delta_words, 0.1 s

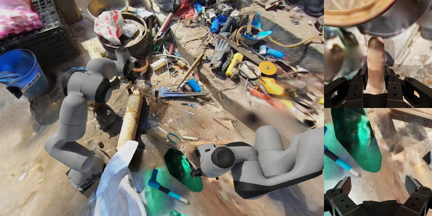R 188 946 145, 1 100 2, 96 -1 27, 85. L -248 1224 854, 4 100 -1, 83 -4 -56, 26. Camera 1253, -1 89 45, 100 1 0

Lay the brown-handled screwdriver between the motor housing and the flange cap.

R right 0 L right 1 down 3 away 1 tipaway 0 open 18
